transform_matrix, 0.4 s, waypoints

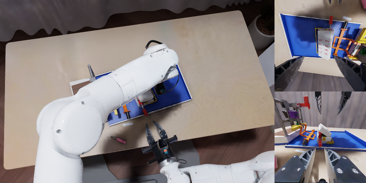R 329 -66 44, 93 25 -25, 26 -97 -1, 26. L 504 -70 160, 24 8 -97, -27 96 1, 85. Camera 172 15 999, 31 -4 -95, -14 -99 0
right matrix: 0.243 0.259 0.935 0.329 0.051 -0.966 0.254 -0.066 0.969 -0.014 -0.248 0.044; gripper: 0.026
left matrix: -0.932 -0.269 0.243 0.504 -0.258 0.963 0.077 -0.070 -0.254 0.009 -0.967 0.160; gripper: 0.085

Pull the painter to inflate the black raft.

done
